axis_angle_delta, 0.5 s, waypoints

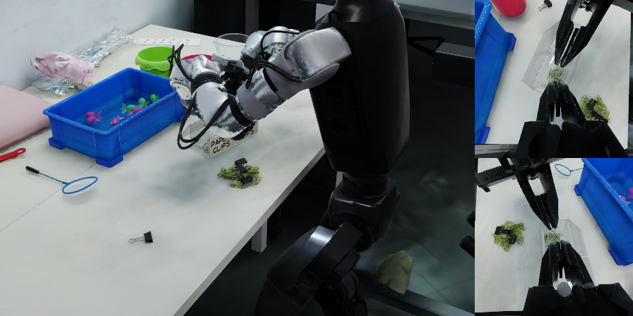R 309 -50 89, 21 73 -65, 95 -30 -2, 6. L 310 -8 87, 9 -60 -80, -99 -16 1, 5. Camera -390 1056 759, 43 -74 -52, -86 -51 0

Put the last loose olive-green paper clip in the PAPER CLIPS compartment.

right position: 0.0 0.0 -0.1; rotation: 0.21 0.94 0.28 0.2; gripper: 0.0
left position: 0.0 -0.1 0.2; rotation: -0.37 -0.56 -0.74 0.5; gripper: 0.0
